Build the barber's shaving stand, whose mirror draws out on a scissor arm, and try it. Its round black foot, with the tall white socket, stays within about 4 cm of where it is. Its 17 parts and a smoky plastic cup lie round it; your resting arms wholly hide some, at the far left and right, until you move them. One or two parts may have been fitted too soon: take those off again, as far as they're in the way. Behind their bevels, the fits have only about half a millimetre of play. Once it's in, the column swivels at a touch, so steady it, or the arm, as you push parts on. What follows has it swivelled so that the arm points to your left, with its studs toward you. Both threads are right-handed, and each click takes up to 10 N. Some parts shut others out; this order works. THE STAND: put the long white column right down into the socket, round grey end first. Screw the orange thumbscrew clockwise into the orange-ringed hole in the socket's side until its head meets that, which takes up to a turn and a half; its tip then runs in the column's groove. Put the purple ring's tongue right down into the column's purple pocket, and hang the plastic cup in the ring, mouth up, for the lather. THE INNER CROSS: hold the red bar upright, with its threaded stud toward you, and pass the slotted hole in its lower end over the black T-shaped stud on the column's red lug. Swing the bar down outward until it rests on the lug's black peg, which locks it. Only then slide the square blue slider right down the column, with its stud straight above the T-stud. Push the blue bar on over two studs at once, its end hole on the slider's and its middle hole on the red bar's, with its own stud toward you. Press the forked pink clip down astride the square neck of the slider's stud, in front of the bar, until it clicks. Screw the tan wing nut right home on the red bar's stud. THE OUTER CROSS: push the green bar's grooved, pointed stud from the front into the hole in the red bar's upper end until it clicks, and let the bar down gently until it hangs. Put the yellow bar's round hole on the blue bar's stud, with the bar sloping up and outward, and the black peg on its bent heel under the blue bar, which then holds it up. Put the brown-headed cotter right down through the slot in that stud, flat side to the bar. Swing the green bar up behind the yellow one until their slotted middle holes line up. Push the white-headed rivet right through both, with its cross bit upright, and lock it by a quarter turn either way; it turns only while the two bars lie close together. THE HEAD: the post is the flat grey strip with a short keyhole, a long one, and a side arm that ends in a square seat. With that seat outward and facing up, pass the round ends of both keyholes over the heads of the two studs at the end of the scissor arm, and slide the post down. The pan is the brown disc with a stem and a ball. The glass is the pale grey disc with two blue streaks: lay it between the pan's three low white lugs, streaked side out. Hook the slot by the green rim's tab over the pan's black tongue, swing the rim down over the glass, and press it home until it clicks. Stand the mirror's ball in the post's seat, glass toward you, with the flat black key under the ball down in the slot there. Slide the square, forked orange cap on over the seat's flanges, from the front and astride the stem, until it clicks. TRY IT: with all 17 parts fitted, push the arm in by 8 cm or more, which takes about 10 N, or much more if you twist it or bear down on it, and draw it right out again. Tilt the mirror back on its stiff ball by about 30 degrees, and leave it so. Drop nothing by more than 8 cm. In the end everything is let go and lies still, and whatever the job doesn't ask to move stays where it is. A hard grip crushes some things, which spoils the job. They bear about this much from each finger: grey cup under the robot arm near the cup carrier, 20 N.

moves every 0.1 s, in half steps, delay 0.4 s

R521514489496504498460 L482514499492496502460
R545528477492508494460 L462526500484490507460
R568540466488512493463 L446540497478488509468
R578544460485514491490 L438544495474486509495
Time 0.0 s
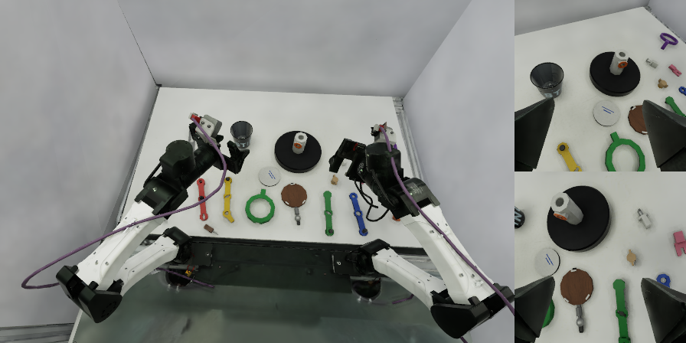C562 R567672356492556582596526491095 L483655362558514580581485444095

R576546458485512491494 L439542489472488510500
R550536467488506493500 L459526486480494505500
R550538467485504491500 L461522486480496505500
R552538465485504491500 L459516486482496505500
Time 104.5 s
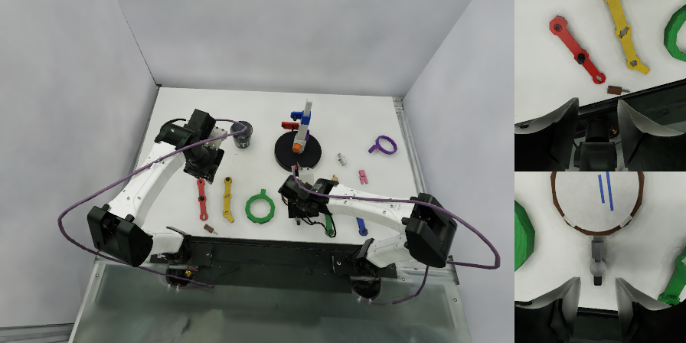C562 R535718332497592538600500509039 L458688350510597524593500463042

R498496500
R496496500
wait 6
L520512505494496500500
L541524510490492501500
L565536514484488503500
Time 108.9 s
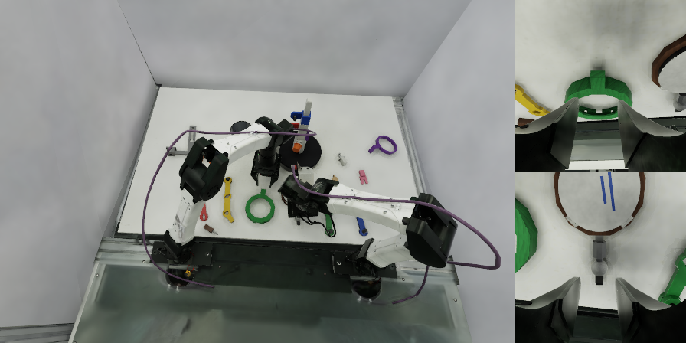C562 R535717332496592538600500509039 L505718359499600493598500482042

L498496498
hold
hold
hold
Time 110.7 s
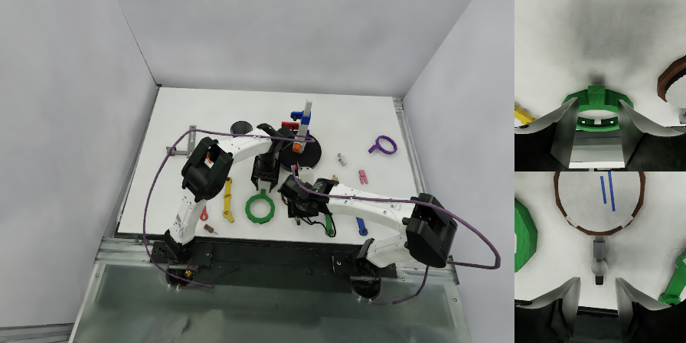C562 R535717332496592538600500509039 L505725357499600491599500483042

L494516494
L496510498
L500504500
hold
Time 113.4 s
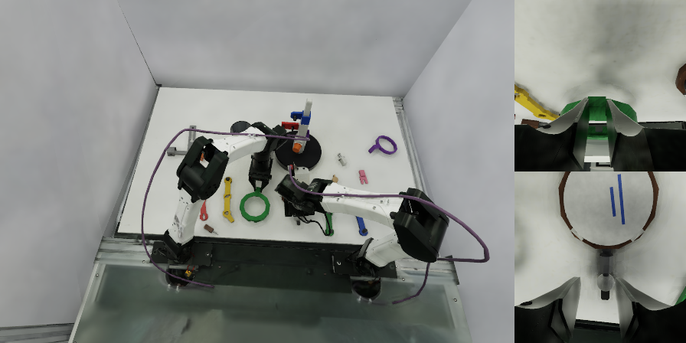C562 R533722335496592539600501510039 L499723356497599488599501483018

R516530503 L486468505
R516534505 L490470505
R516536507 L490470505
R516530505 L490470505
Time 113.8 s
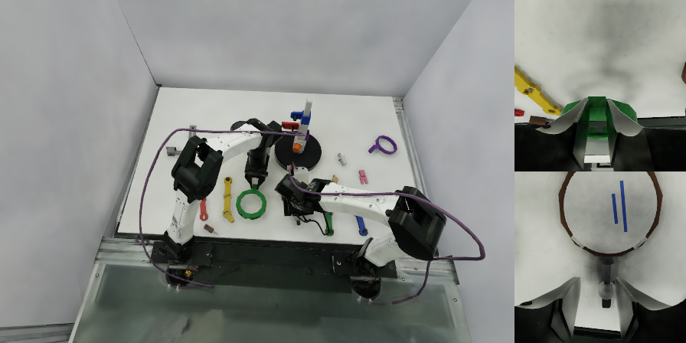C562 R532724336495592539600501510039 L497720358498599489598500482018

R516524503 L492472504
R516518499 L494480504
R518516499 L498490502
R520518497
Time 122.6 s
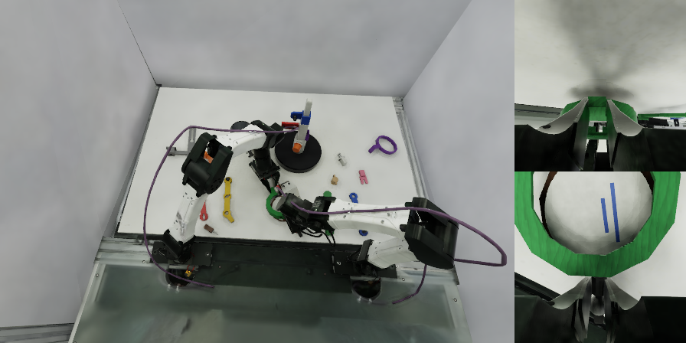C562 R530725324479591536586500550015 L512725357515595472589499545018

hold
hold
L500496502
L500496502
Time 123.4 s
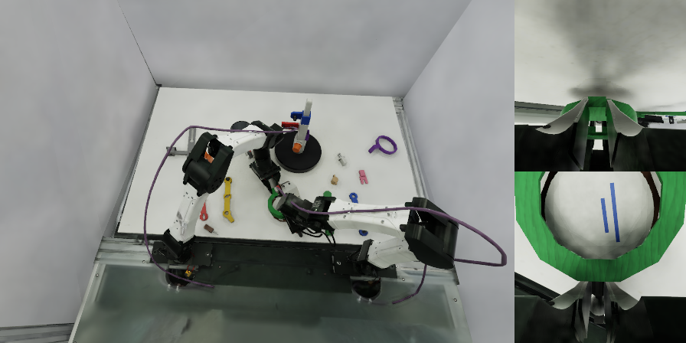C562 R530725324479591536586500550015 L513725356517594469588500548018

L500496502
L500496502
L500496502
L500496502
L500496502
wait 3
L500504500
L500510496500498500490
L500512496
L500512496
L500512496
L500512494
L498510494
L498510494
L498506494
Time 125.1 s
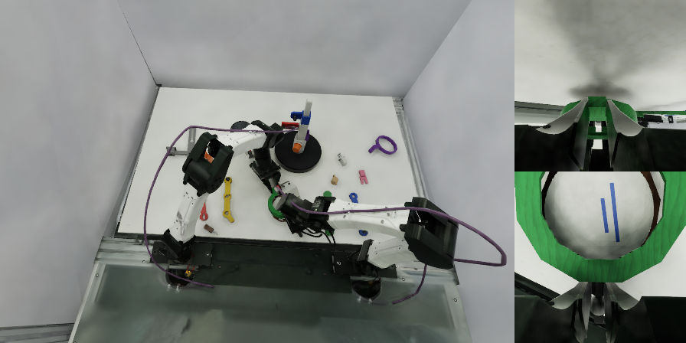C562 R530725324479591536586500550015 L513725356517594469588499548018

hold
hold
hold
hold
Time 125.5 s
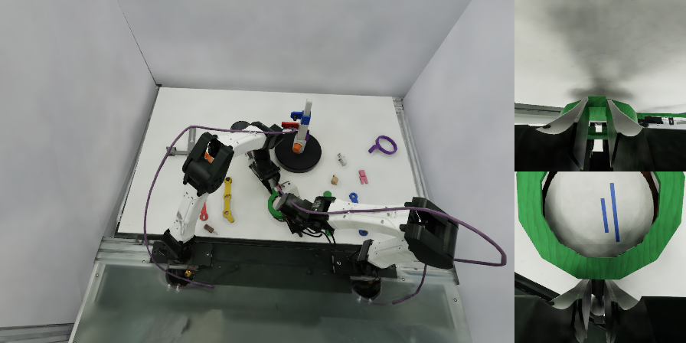C562 R530725324479591536586500550015 L513727356517594469588500548018

hold
hold
hold
L502496500
L502494498
L502494498
L502494500
L500494500
L500494500
L500496500
L502496500
L500496500
L500496500
L500496500
L502496500
L502496500
L500496500
L500496502
L500496502
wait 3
L504498498
L506498496
L506498494
L506498494
L506500494
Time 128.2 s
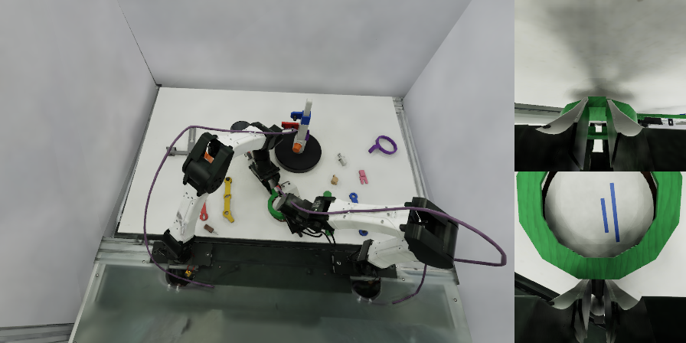C562 R530725324479591536586500550015 L513727356517594469587500549018

L504502494
L504504494
L504504494
L504504494
L504504494
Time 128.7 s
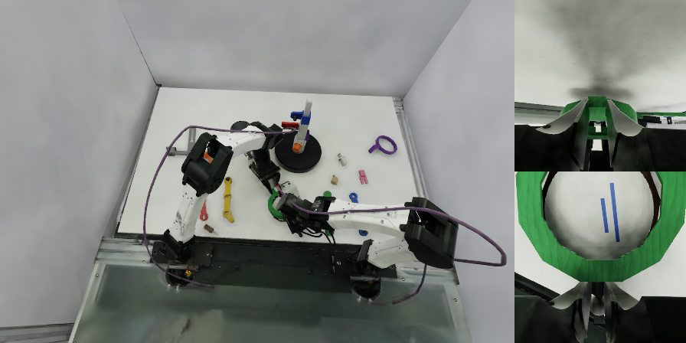C562 R530725324479591536586500550015 L513726356518594470587500549018

L502504494
L502504494
L502504494
L500502496
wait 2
R498498502
R498498504
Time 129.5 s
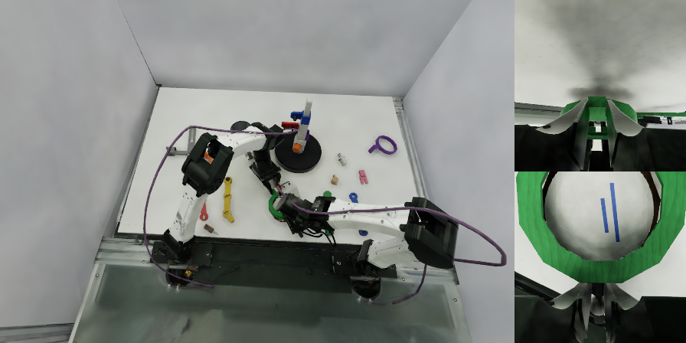C562 R531725324480591535586499550015 L514726355518594470587500549018

R498498504
R498498504
hold
hold
R498498502
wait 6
L498504502498502498490
L496506506
L496506506
L496504506
L496504506
L496506506
L496504506
L496504506
L498504504
L500504504
L500506502
L502506502
L502506502
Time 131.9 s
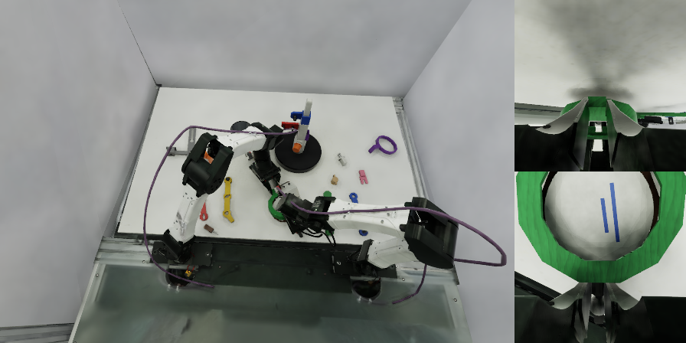C562 R530725324479591535586500550015 L513726355518594469587499549018

L502506504
R504502500 L502506504
R504502498 L502504506
R504502496 L500502506
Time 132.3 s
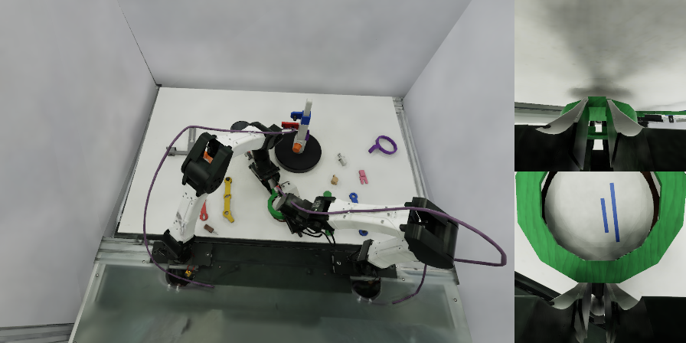C562 R530725324479591536586500550015 L513726355518593469587499548018

R504502496 L500502506
R504502496 L500504506
R504502498 L500504506
R504502498 L500502506
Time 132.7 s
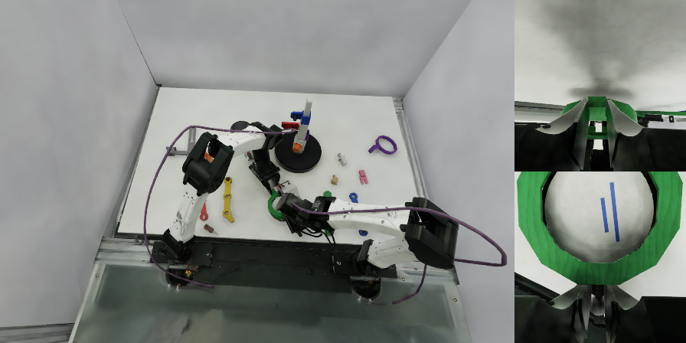C562 R530725324479591536586500550015 L513726355518593467587500548018

R504502498 L500502506
R504502498 L500502506
R504502496 L500502506
R504502496 L500502504
R504502496 L500502504
R504502498 L500502504
R504502498 L500502504
R502502498
R502502496
R500502496 L500500498
L502498496504500504490
L502498494
L502498494
L502496492
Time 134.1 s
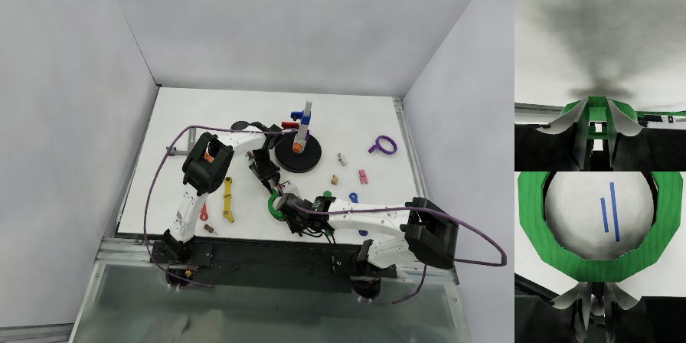C562 R530725324479591536587500550015 L513727356518593468588499548018

L502494492
L502494492
L502494492
L500494492
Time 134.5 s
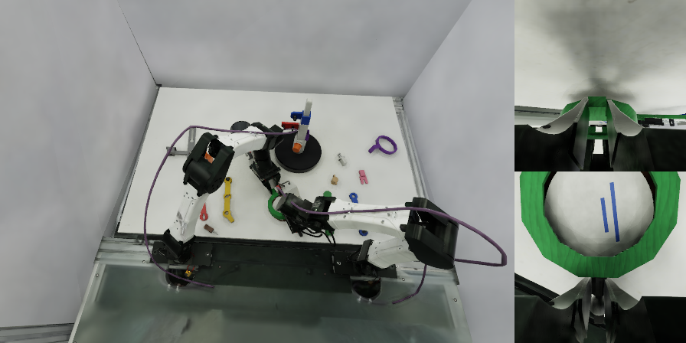C562 R530725324480591536587499550015 L513727356517594470588499548018

L500494494
L500494494
L500494496
L500492496
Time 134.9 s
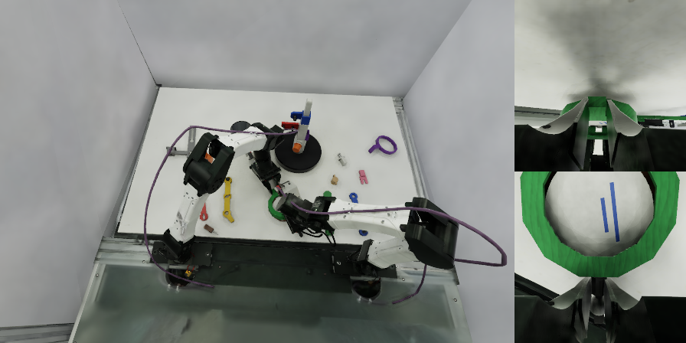C562 R531725324480591536587499550015 L513727356516594470588500548018

L500492498
L500492498
L502492500
L500494500
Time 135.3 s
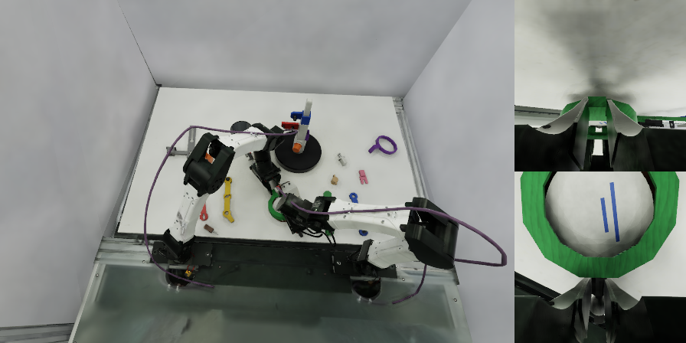C562 R530725324480591536586500550015 L513728355516594470587501548018

hold
hold
hold
hold
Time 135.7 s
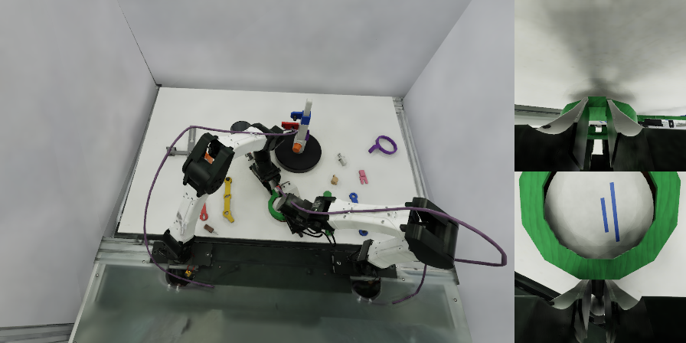C562 R530725324480591536586500550015 L513727355516594470587500549018

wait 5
L500500502498500498490
L500500504496500498490
L500500504
hold
L502502504
L502504506
L502504506
L502504504
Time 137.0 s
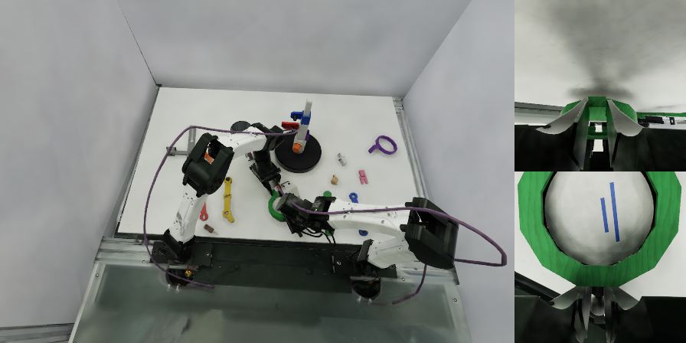C562 R530725324479591536586500550015 L513726354517593469588500548018

R502502496 L500506500
R504502494 L500508498
R502502494 L500508498
R502502494 L500508498
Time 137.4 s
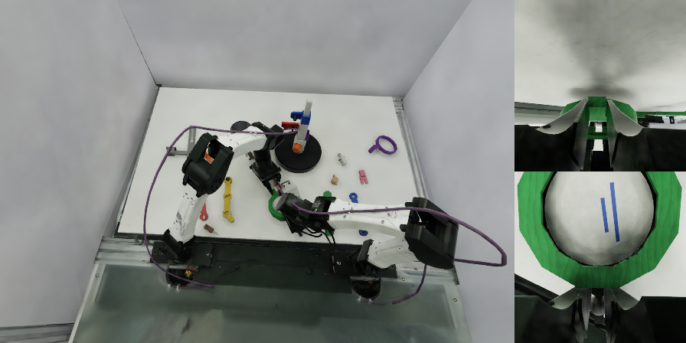C562 R530725325479590537587499550015 L514726355517594470588499548018

R502502494 L500508500
R502502496 L500506500
L500504502
L500504504
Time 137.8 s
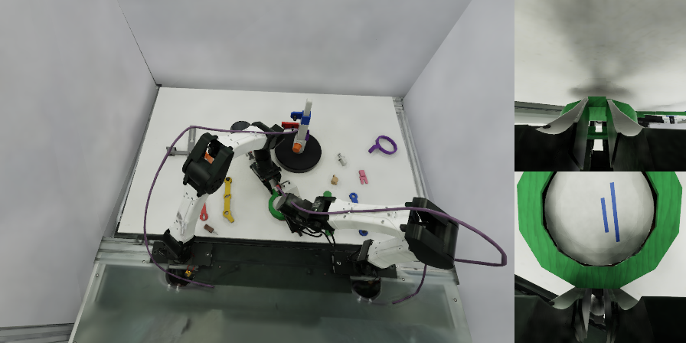C562 R530725325479591537587499550015 L514726355517594469588500548018

L500502504
L500502504
L500502504
L498502504
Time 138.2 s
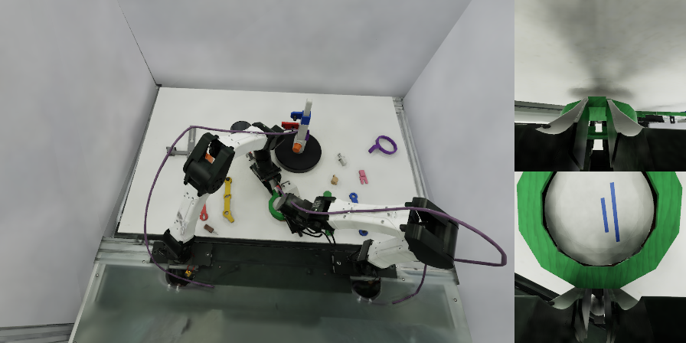C562 R530725324480591536587500550015 L514726355517593468588501548018

L500502504
L500502504
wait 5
L500502502504500502490
L500500502508500502490
L500500500512500505490
L500498500517500509490
L500496498521498511490
L498492498523498511490
R496496504 L498488496525498511490
R492496506 L498484496527498511490
R492496506504502504490 L496486498525498513490
R492496504504500504490 L496490498523498513490
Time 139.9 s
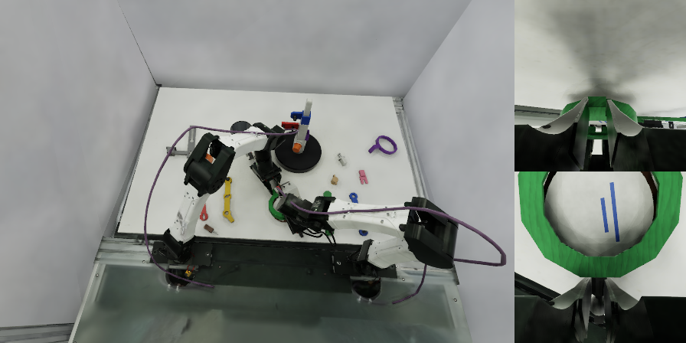C562 R531726324481592535586499550015 L514727355515594471587501548018

R492496506 L494492498523498513490
R492496506 L494494498523498511490
R492496506504502504490 L492496498523498513490
R492496506 L492498498523498513490
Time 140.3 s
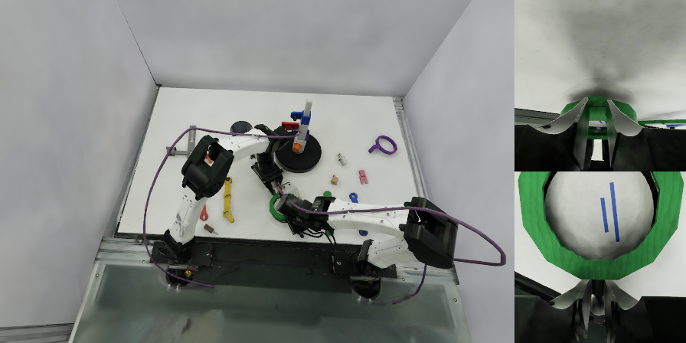C562 R531726323481592535586499550015 L514726355512597478588500548018

R494496506 L490500499523496513490
R492494506 L490502499523496515490
R492494506 L488502501521496513490
R492494506 L488504501517498511490
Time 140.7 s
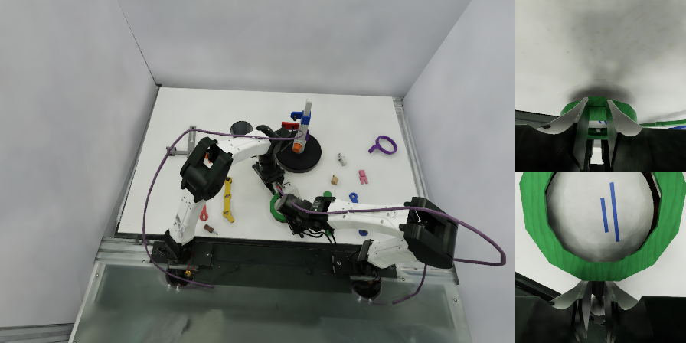C562 R531726323481592535586499550015 L515724355509598484588500548018

R492494506 L488506501515498509490
R492494506 L488506501513498509490
R494494504 L490506499513498509490
R496494504 L492504498510500507490
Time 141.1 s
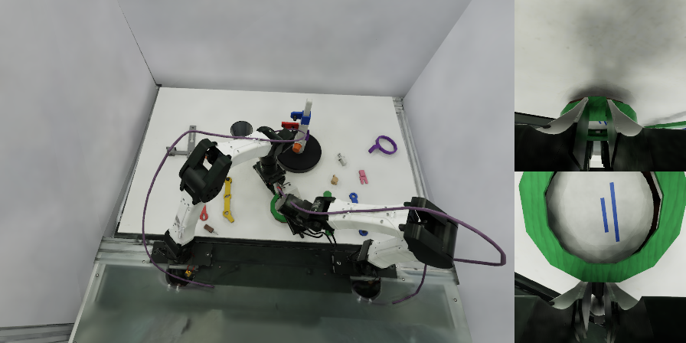C562 R532726323481592535586499550015 L515724355507599488588499548018

R498496504 L496502500508500506490
R498496504
R498496504 L496502498
R498496504 L496502498
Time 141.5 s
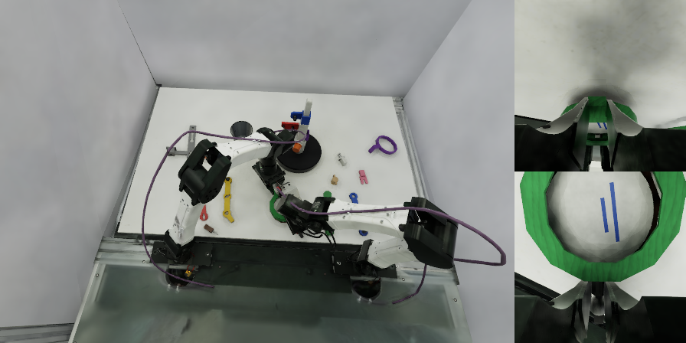C562 R531726323481592535586499551015 L514724355505600492587500549018

R498496504 L498502496
R500496502
R500496502
R498496502
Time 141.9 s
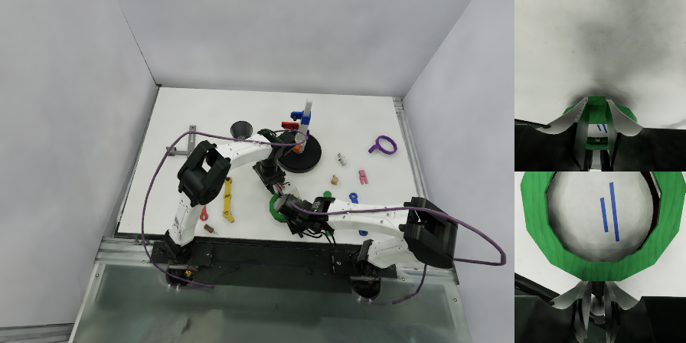C562 R531726324480591536586499550015 L514724355503600496587500549018

R498496502
hold
hold
hold
hold
R498496502
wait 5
L496504500490502495490
L494508504481502489490
L494512508475502485490
L494518508471502484490
R504506496 L498522506473502487490
R508508496 L504522500481504491490
R510510493 L510516495490504495490
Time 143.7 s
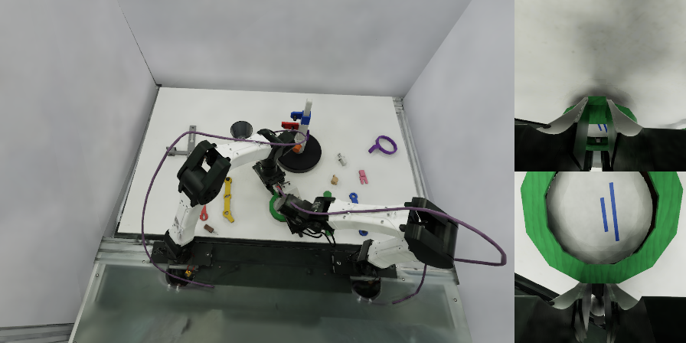C562 R530725324480591537587499550015 L514724355505600493587499549018

R510510493496498496490 L510508497494506496490
R510510491496496496490 L506508500496504496490
R510510493496498496490 L506508502496504496490
R510510491496498496490 L506506502496504496490
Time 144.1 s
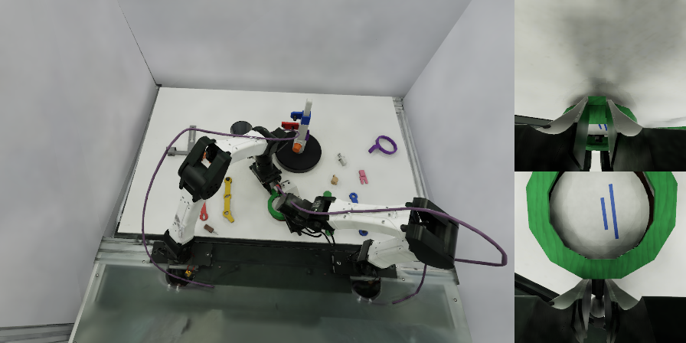C562 R529724325478590538587500549015 L512727356510598483586500550018

R510508491 L506508500496504496490
R510508491 L506508500496504496490
R510508493 L506506500496502496490
R508508494 L506506502
R506508496 L504502504
R504506498 L504498506
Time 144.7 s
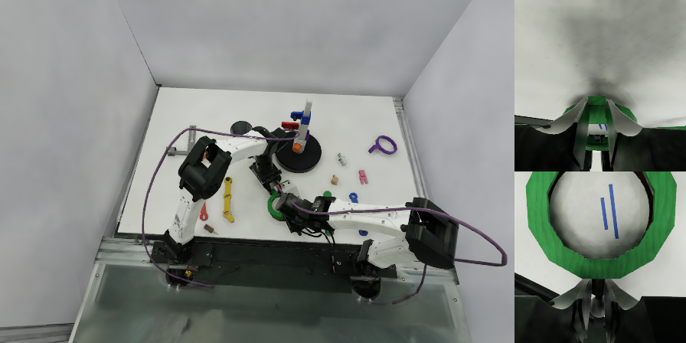C562 R529724325479590537587500549015 L513727356510598483587499549018

R504504500 L502496508
R502504500 L502496508
L502496506
L502496504
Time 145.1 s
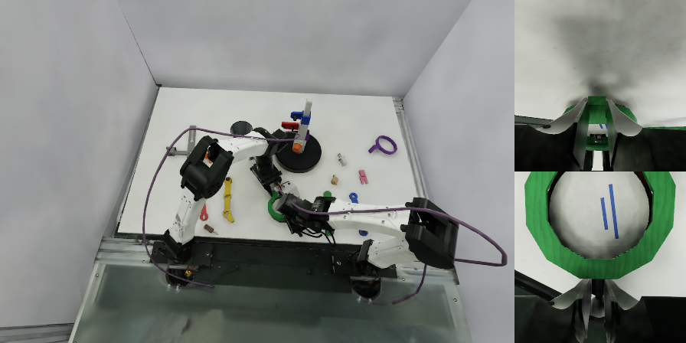C562 R530725324479591536587500550015 L513728355511597480587500548018

R504502500 L500496504
R504502500 L500496504
R504502500 L500496504
R504502500 L502496504
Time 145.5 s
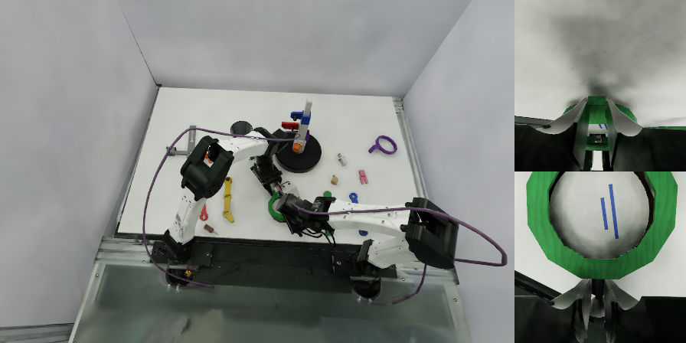C562 R530725324479591536587500550015 L513728355512597480588499548018

R504502500 L500496502
L500496502
R502502498
R502502498
R502502498
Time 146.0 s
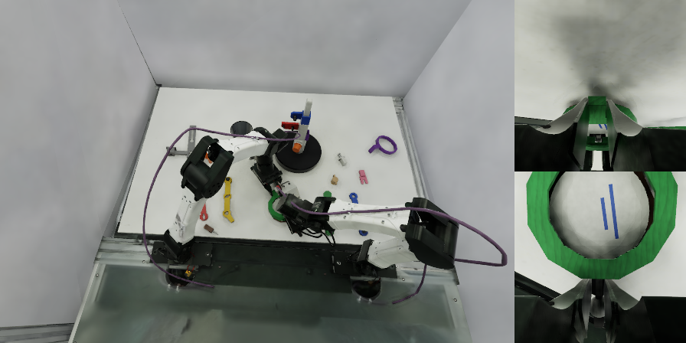C562 R530725324479591536587500550015 L513728355512597481588499548018

R502502496
R502502498
R502502498 L496484506
R502502498 L493470512
R502502498502500500490 L485458525502500502490
R502504498 L476456531502500506490
R502504498504500502490 L469468524500500506490
R500502498506500504490 L472484510498502508490
R496502500510500507490 L476496493496504506490
R496504502512500507490 L483498491496506506490
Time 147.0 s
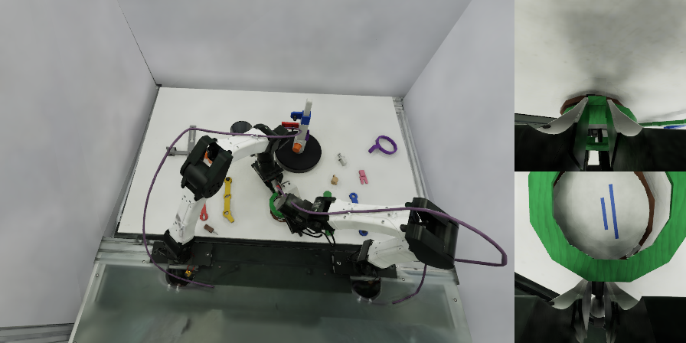C562 R530725324479591537587500550015 L514725358513598483587497549018

R496508502514500507490 L488498493496504504490
R494510502514502505490 L490498495
R494512502512502505490 L492500494
R494508502508502504490 L492500496
